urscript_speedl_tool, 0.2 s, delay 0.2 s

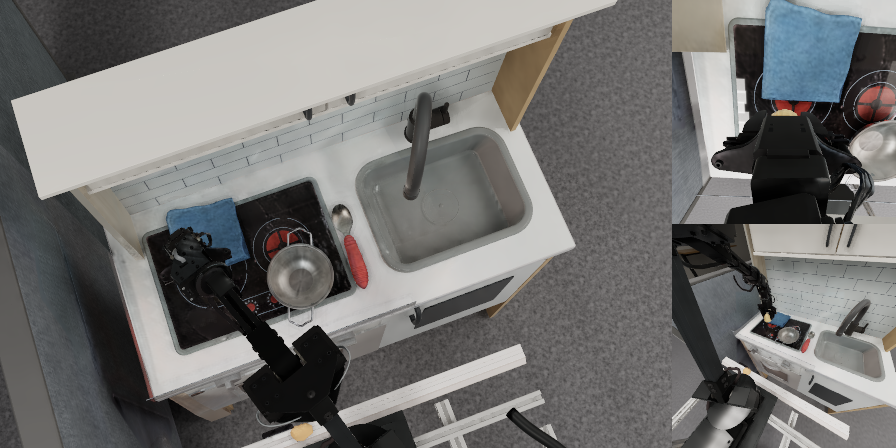R -193 1199 273, -2 100 2, 92 1 40, 34. Camera 1325, 0 96 28, 100 0 0

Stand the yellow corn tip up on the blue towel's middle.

speedl(in_tool([0.111, 0.042, 0.008, 0.00, 0.00, 0.00]), a=5)
rq_move(141)
